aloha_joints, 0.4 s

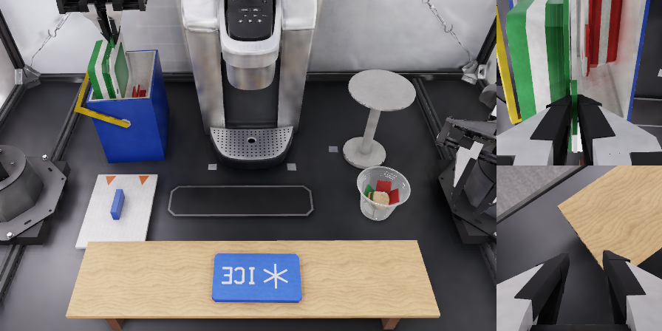R joints 21 -53 59 31 49 -47, -148 -292 212, -58 40 -71, 57 82 0, 25. L joints 47 -11 14 -1 89 -47, 212 260 251, -4 1 -100, 8 -100 -1, 3. Camera -497 0 668, 68 1 -74, 0 -100 -1
[0.818, -0.184, 0.237, -0.012, 1.549, -0.823, 0.05, 0.359, -0.931, 1.035, 0.543, 0.852, -0.822, 0.41]

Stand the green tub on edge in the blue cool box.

[0.812, -0.162, 0.417, -0.012, 1.338, -0.823, 0.00, 0.359, -0.931, 1.035, 0.543, 0.852, -0.822, 0.43]
